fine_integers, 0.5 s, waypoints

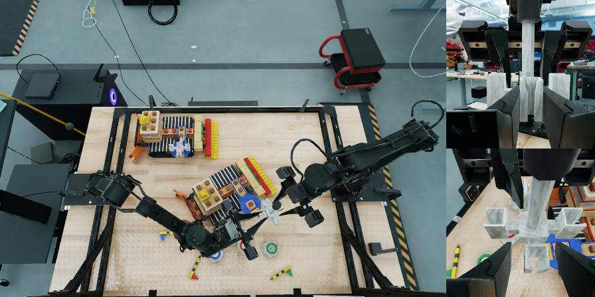R -127 -151 249, -31 66 -68, 90 43 1, 35. L -151 -99 245, 42 -88 22, -90 -43 -1, 16. Camera -304 19 1016, 43 -1 -90, -1 -100 0
-12650,-15086,24889,-12803,-20248,-5604,3544,-15116,-9878,24544,13181,-8418,16658,1580

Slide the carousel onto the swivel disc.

-12722,-14924,24781,-12801,-20245,-5606,0,-15117,-9875,24530,13180,-8423,16657,0
